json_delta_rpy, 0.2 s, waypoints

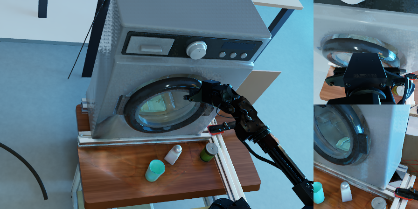R 268 98 325, 73 17 -66, 21 -98 -2, 0. Camera -202 501 937, 54 -37 -76, -21 -93 30

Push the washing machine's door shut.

{"arm": {"position": {"x": -9.8, "y": 2.1, "z": 11.8}, "rotation": {"roll": -4.8, "pitch": -6.9, "yaw": 1.9}, "grip": 0.82}}
